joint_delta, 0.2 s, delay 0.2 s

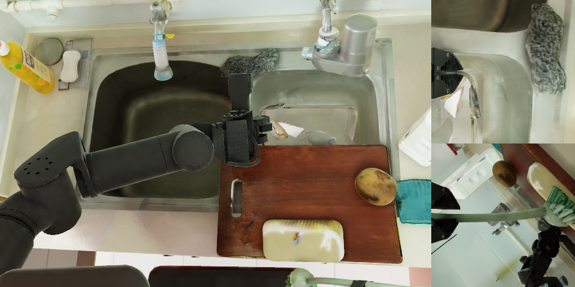R joints 81 -54 30 -121 122 87 -3, 118 -320 406, 99 -3 -12, 10 74 66, 13. L joints -57 2 -91 -67 115 9 58, 486 -134 187, 45 -16 -88, -3 -99 16, 2. Camera 154 -200 1186, 26 17 -95, 5 -99 -16

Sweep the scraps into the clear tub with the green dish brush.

R492533424472458406478487 L500500500500500500500498
